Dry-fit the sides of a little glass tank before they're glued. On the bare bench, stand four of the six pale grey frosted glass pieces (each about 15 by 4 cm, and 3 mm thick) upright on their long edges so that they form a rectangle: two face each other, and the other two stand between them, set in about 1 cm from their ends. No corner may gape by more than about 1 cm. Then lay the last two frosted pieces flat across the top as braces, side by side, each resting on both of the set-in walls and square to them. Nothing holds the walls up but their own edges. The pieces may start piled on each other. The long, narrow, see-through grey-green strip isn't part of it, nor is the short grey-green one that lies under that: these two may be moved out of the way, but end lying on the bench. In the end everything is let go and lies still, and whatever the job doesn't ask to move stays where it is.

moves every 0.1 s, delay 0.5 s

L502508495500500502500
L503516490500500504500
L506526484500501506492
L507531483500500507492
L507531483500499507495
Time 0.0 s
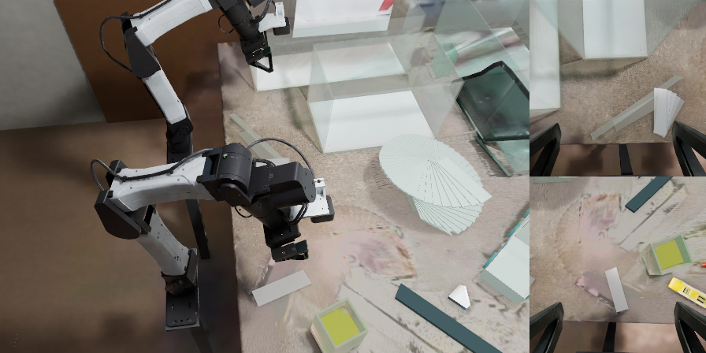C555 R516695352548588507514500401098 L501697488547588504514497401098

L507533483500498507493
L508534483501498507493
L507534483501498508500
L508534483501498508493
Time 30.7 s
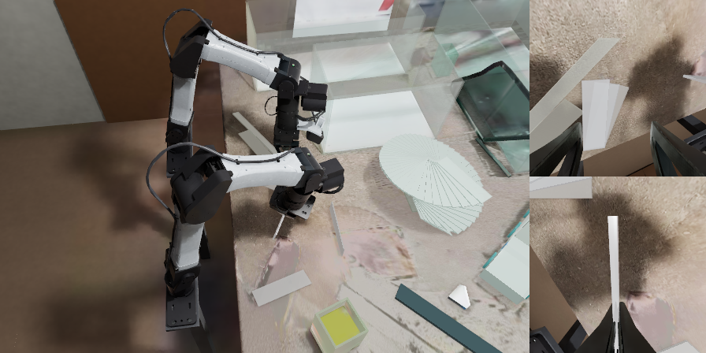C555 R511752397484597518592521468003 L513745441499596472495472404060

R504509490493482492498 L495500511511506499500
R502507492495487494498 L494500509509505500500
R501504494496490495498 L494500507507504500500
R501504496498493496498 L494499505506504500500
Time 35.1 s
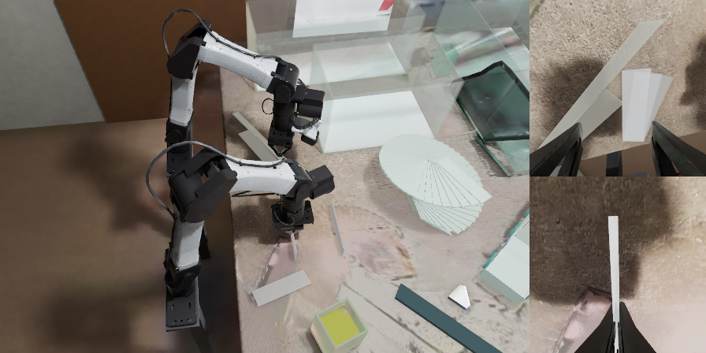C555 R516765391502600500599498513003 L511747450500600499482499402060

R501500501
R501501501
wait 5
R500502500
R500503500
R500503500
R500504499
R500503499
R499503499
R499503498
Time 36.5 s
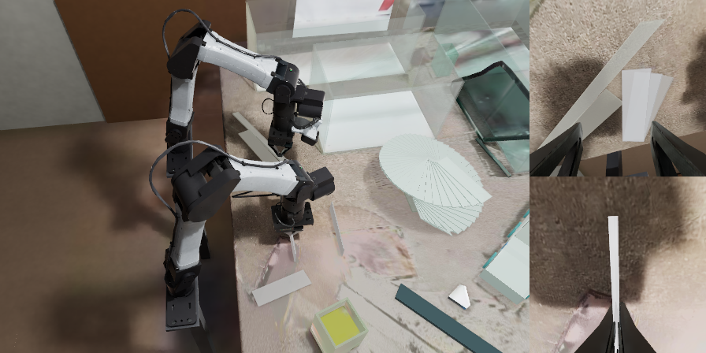C555 R516767390501600499599500513003 L511747450500600499482499402060

R499503498
R499503498
R499503498
R499503498
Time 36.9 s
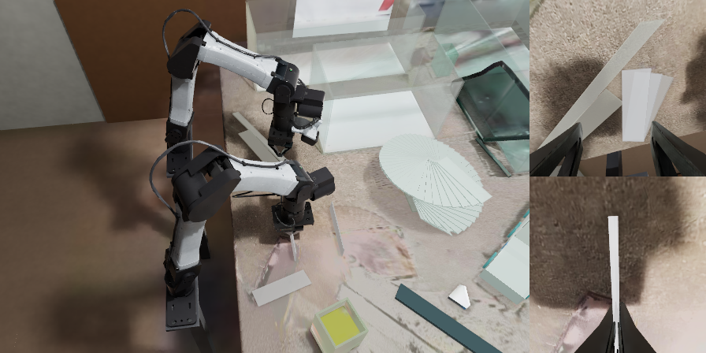C555 R516767391501600500599499513003 L511747450500600499482499402060

R499503498
R499503498
R499501498499500500514
R499500498499500500507 L500501500
R498499497499500500532 L500501499
R499496498499500499527 L500502499
R499493499499500499516 L500503498
R500488499 L500504498
R500480500500500499505 L500504498
R502471501 L502505498
R508458504502500496500 L503506497
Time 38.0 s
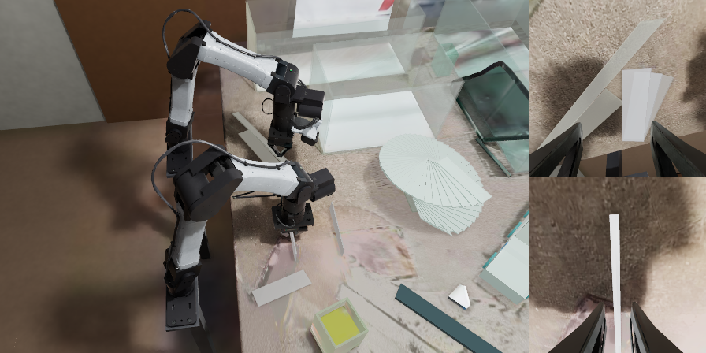C555 R516768391500600500599500513031 L511747450499600499482499402060

R511447507504501494500 L503507496
R511449509506506495500 L503509496
R509454512508511496500 L503510496
R505465514510517500500 L504510496
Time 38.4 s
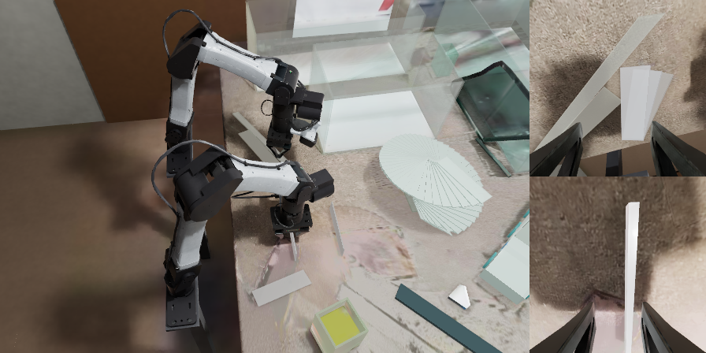C555 R514767389497600497599504513042 L509748450498600499481499402060

R501471515511522503500 L503511495
R500474517512524505500 L503513495
R499476518512525506500 L503515495
R499478519513526507500 L503516495
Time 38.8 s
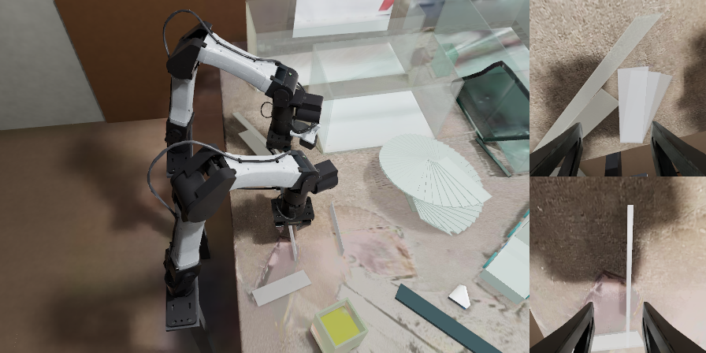C555 R514758390494600497599506511043 L510749449499600499481499402060

R498480519512526508500 L502517495
R497481518512527509500 L502517495
R497480519512526509500 L502516495
R497479518512526509495 L503516496
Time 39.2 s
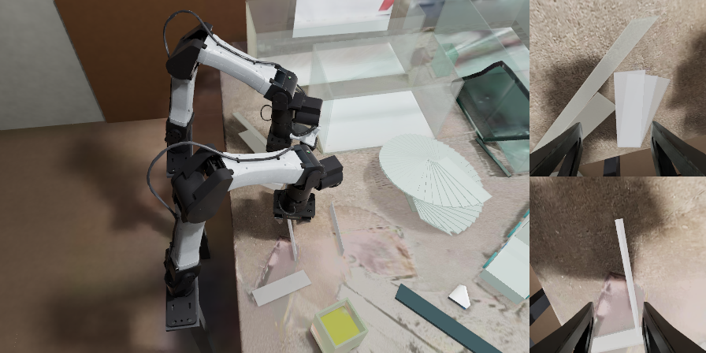C555 R514752392489599504599511493043 L510751447500600499481499402060

R498478519512526509495 L502515496
R497477519512526510500 L502514496
R497476518512527510500 L502514496
R496475518512527509500 L503513497
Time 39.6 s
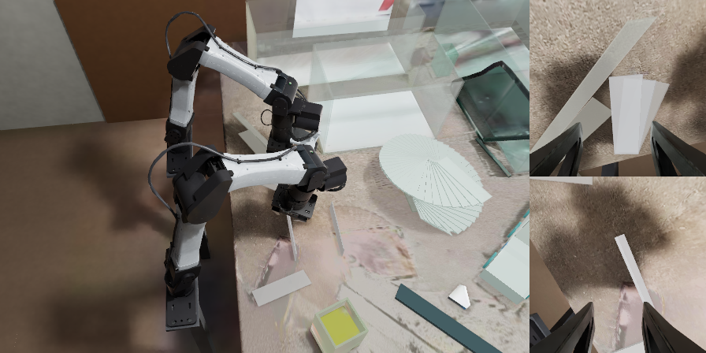C555 R512750396483597516593521470043 L510754446500600499481499402060

R495475517513526509500 L502513497
R493474516513526509500 L502513497
R492474515513526510500 L502512497
R492474516512526510500 L502511498
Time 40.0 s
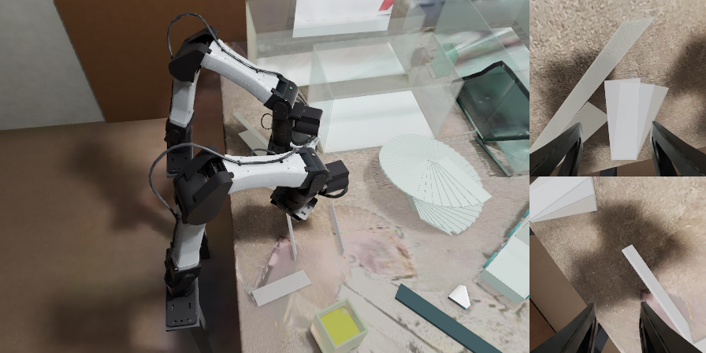C555 R511748400477593530578536448039 L510756444500600499481499402060

R491474516512526511500 L502511499
R491474515512526511495 L502510499
R491474513512524511495 L501510499
R492476510509519508500 L502509499
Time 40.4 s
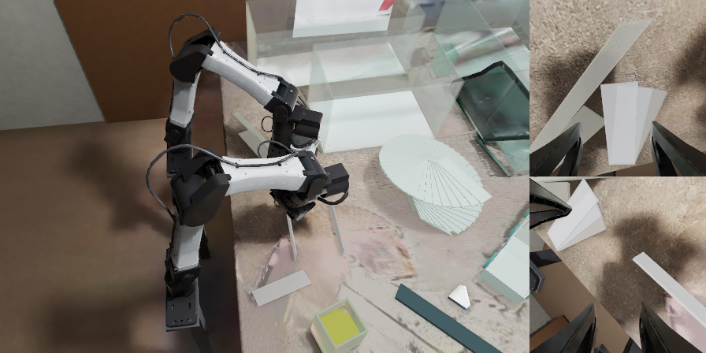C555 R510745403477588542561546436039 L510757443500600499481499402060

R493478509509517508500 L502509499
R493479509509516507500 L502509499
R492479509509516507500 L502509499
R492478509508515507500 L501507500
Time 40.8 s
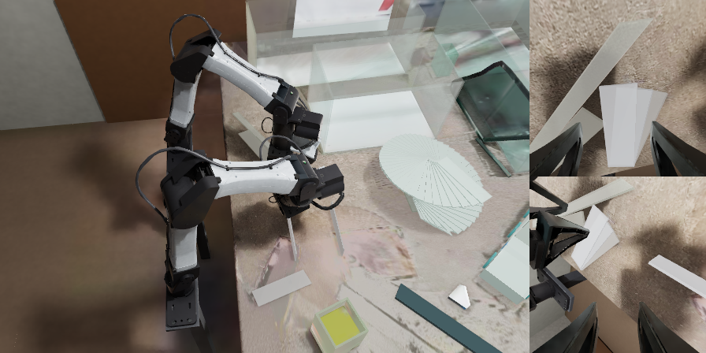C555 R509743407481582554539557428035 L510758443500600499481499402060

R492479509508514507500 L500504500
R493481507506510505500
R493484504505506503500
R495485504504503501500
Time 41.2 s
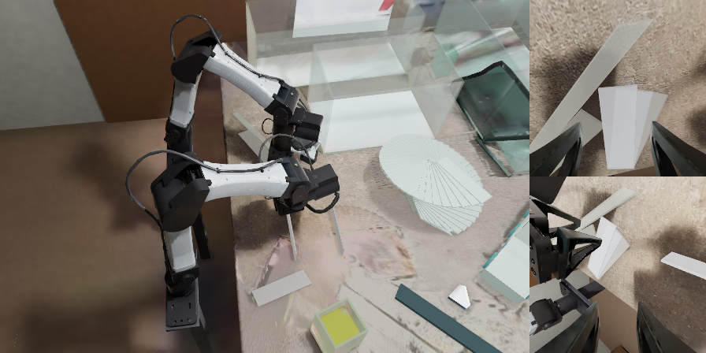C555 R508741409486578562522563426034 L511759443500600499481499402060

R495485503504501499500
R496485503504500498500
R496485503504500498500
R496487503504500498500
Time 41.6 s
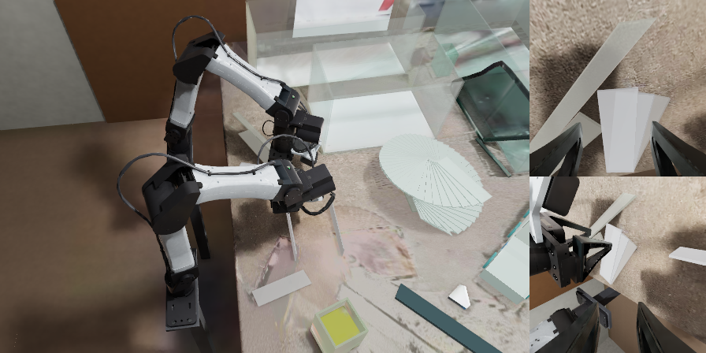C555 R508739411490574566507567426034 L511761443499600499482499402060

R497492502
R498497501
hold
hold
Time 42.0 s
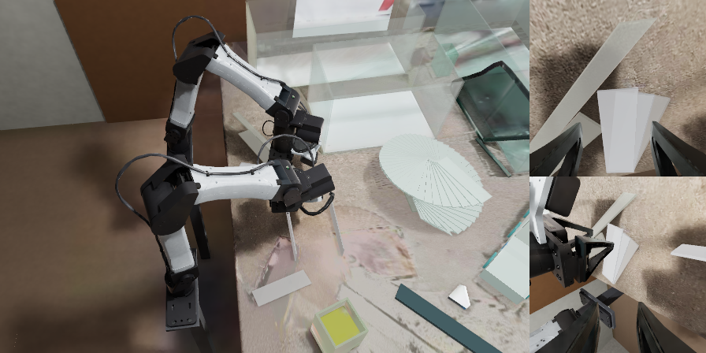C555 R507738411490574567506568427034 L511761443499600499482499402060

hold
L500505500
L501510499
L500514499500499500500
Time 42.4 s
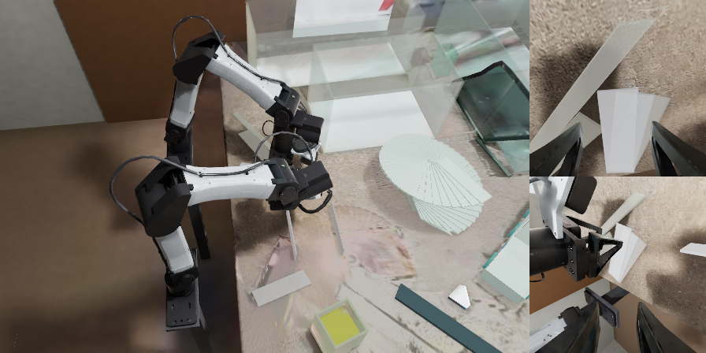C555 R507735411491572569506570429034 L511761443499600499482499402060

L499514500
L498511500
L499509500
L500508500
L500508500
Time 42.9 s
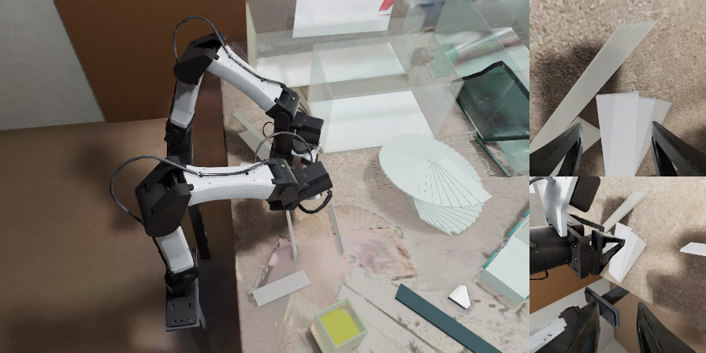C555 R506735411491572569506570429034 L511763443500600499482499402060

L499506500
L499504500
L500504500
L500503500
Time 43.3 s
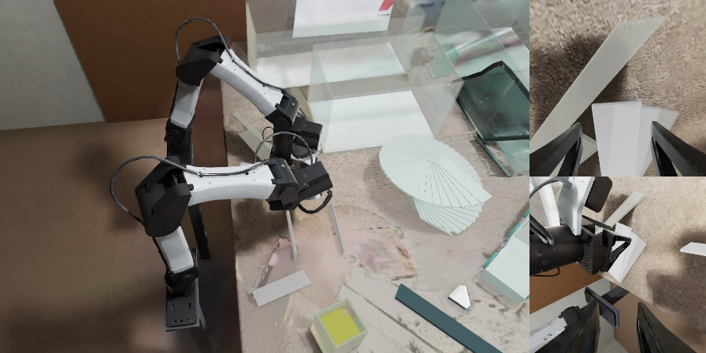C555 R506735411491572569506570429034 L511767442500600499483499402060

hold
hold
hold
R500498498 L499501500500499501488
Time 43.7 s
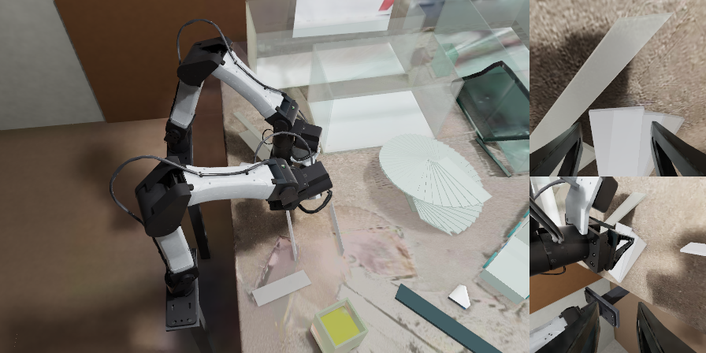C555 R506735411491572569506570429034 L511769442499600499483499402060

R500496496 L499501500500499501488
R501494494499499501507 L500501501501499500480
R502492493500499500507 L500501502501499500485
R506490496501499498507 L500496503501500500493
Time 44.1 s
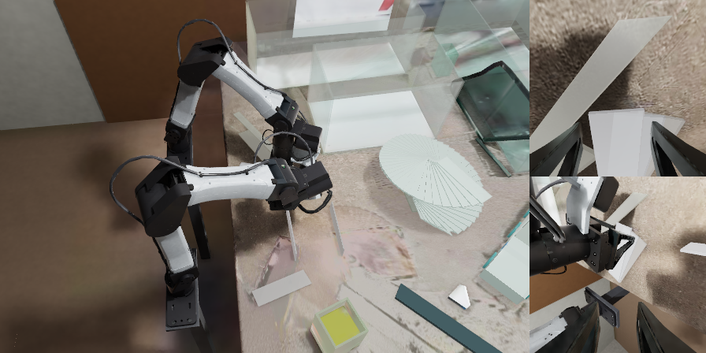C555 R506735411491572569506570429034 L511769442500600499483499402060

R510489498501499497500 L500491503501500500493
R509492502502499497500 L501482500499499500493
R509496504502499497500 L504474497496498500490
R508500506 L511468489488496498490
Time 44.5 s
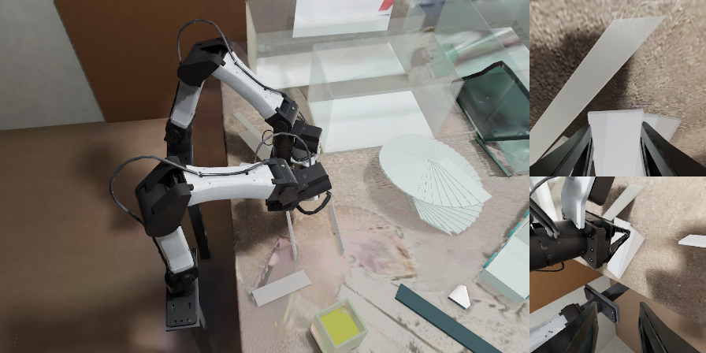C555 R504735410488572568504569428039 L511769442499600498483498401042

R506503507 L518463479480493495490
R504506508 L517462474474491496490
R501509508 L515459472471490496504
R498512508499501503500 L515455469469490496500
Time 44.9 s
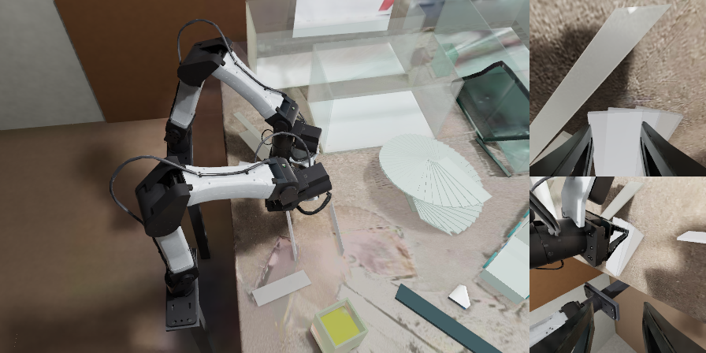C555 R505734410488572568505569428044 L508768442495600500484499401042

R498514507498501504500 L516452468468490495490
R498514507498501504500 L517450467468490495490
R499514506498501503500 L518450467468490495490
R499513504498501503500 L515456474475493495504
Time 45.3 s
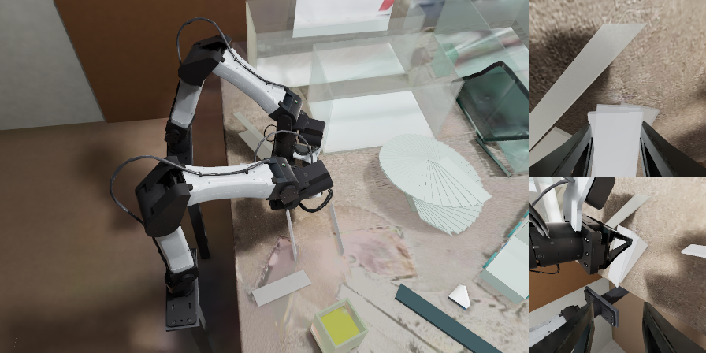C555 R507734412491571570509570429044 L511765438495599486490485402042

R499513503497501504500 L514456477476493495500
R500513503497501503500 L514456479478494494490
R500513503497501503500 L513456481478494494490
R500512502497501503500 L509460485482495495490
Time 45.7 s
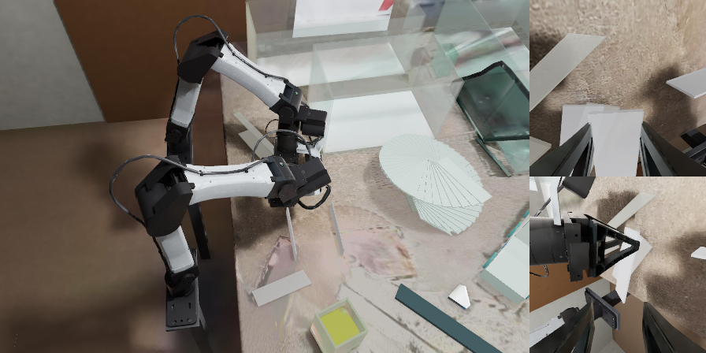C555 R506736415491571570509571430044 L513759431496592462502462408042

R500513503498501503496 L507464487484496496504
R500514504498501503500 L505467488485497496500
R499515504497501503500 L504468489485497496490
R499512503497501503500 L502471492488498496490
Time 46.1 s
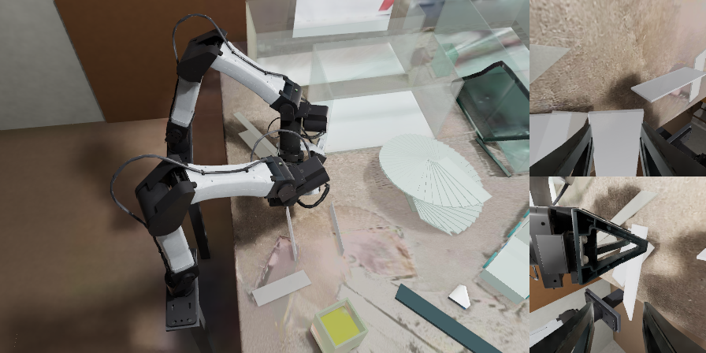C555 R506737416491571570508571430044 L516755425499584446508446416042

R500512503497501503500 L501473495491498496490
R500513504497501502500 L501474497492499496504
R500514503497500503500 L501475498493500496500
R499513502497501503500 L502475498494500495490
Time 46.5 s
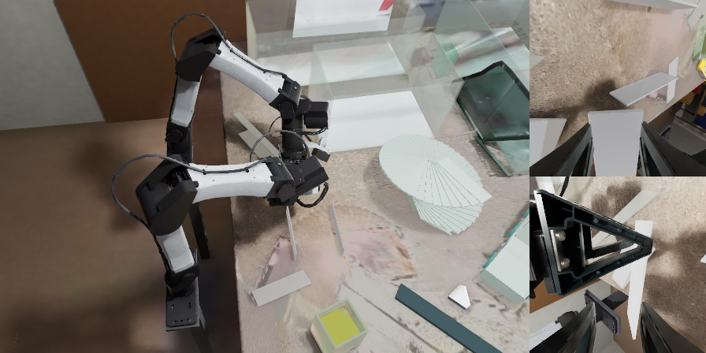C555 R506739417491570570508571430041 L518751422503577437512437423042

R501511500497501503500 L502476498494500495490
R500509500498501502500 L501479498495500496490
R499510500497500502500 L500482495495501497504
R500509499497500502500 L500490497497501498500
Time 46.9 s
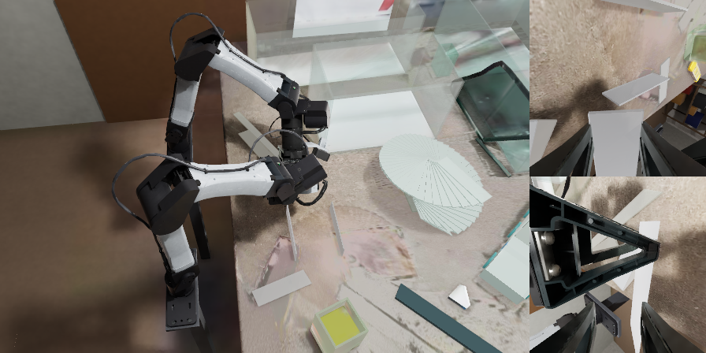C555 R505740419491571570508571430041 L518750421503575434514434426042

R501508499498500502500 L501499499499500500490
R501506499 L502502501
R501503499 L502502501
L502502502501500500504
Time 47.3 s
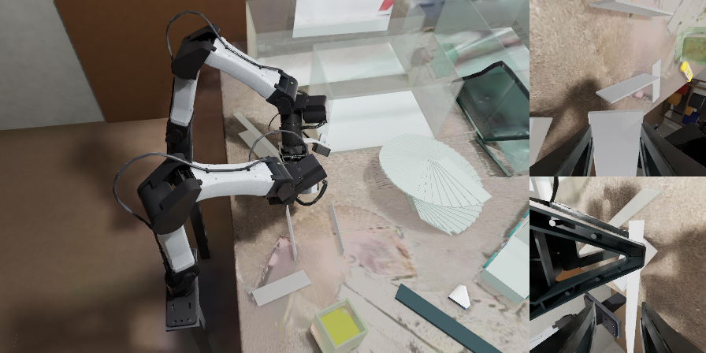C555 R505741419491571570508571430041 L518744420507571430511430429042

L502502501
L502502501501500500490
L502502501
L502502501
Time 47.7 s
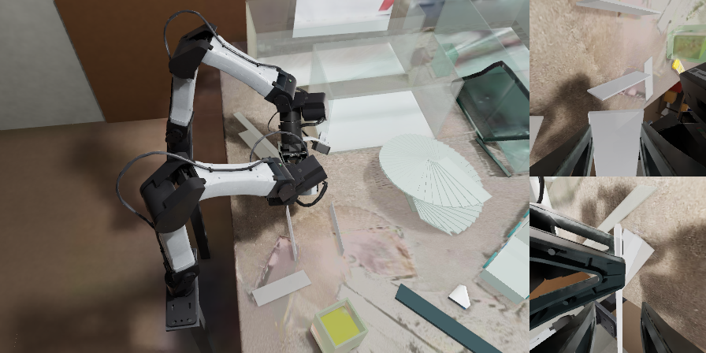C555 R505743419490571569506570429041 L518743420506570429511429430042

L502502501501500500504
L501503501
L501504501501500500490
L500504501
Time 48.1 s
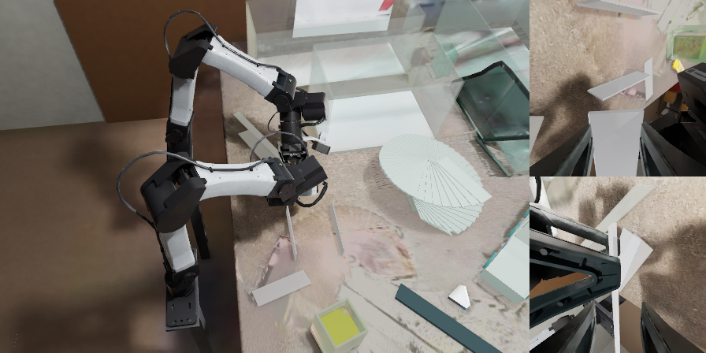C555 R505743419489572569506570428041 L518743420507570429511429431042

L500503501
L500502501501500500504
L500502500
L500501500500500500490
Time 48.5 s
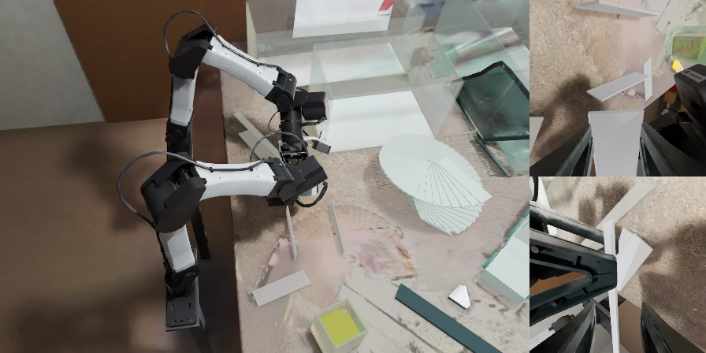C555 R505743419489572569506570428041 L518743420507570429510429430042

hold
L500501500500500500504
hold
R500498501500500499478 L499501500500500500490
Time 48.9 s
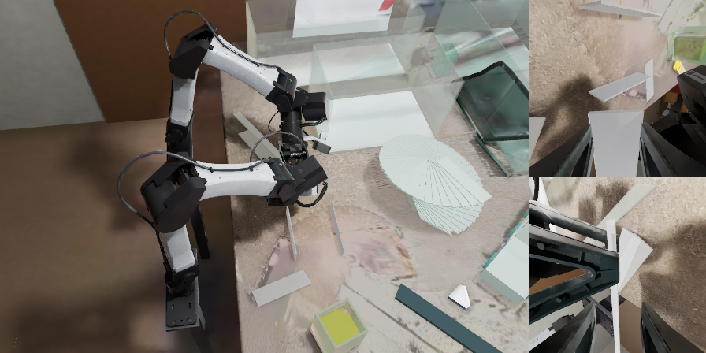C555 R505743419489572569506570428041 L518743420507571430511429430042

R500498502500499498478 L499500500
R501498501500499498472
R501498501500499499481 L499501500500500500504
R501498501
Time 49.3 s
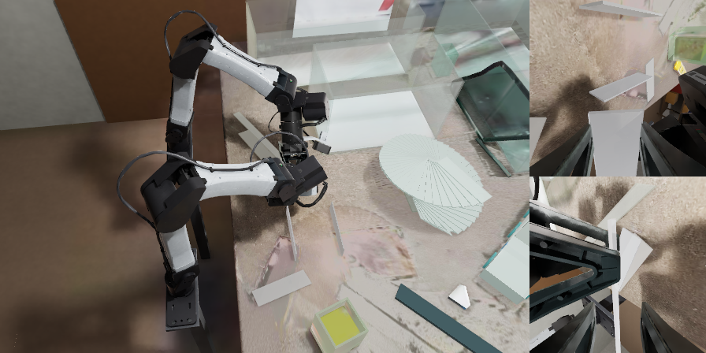C555 R505743419489572569506570428041 L518743420507571430511430430042

R501498501 L499501500500500500490
R501498501
R501498501
L499501500501500500520
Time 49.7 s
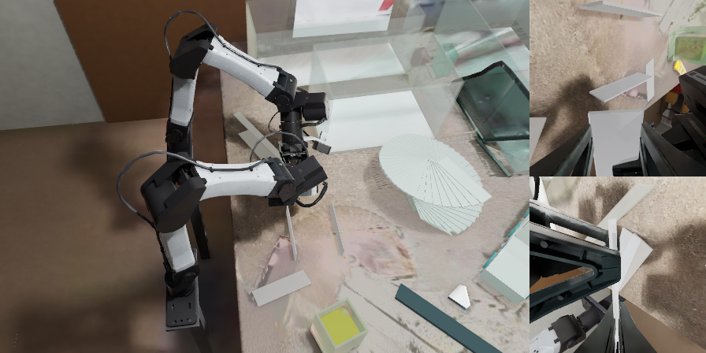C555 R505743419489572569506569428003 L518743420507571430511430430042

L499501500501500501520
L499501500501500501512
hold
hold
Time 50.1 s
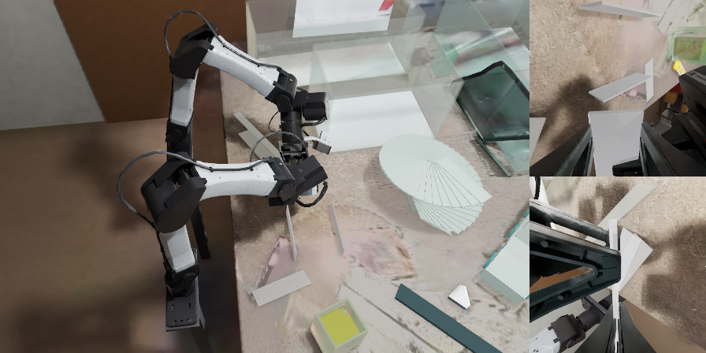C555 R505743419489572568507569428003 L519743420507570429511429430042

hold
R500501495 L499497503
R500501490 L498493506
R507502487495500499498 L499488512501502499500
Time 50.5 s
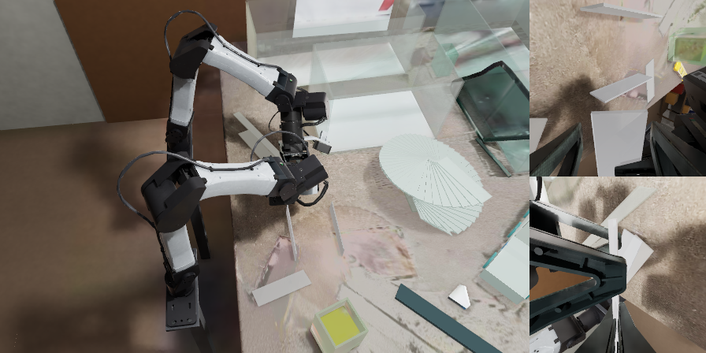C555 R506743419490572569507569428003 L519743420507571430511430430060

R513502485491501498499 L501483519503502497500
R524503490485501495498 L503485523508505493500
R529506494480501493498 L502490523512508491500
R532509496476501493498 L501494523515510491500
R530510496474501493498 L501496525517511490500
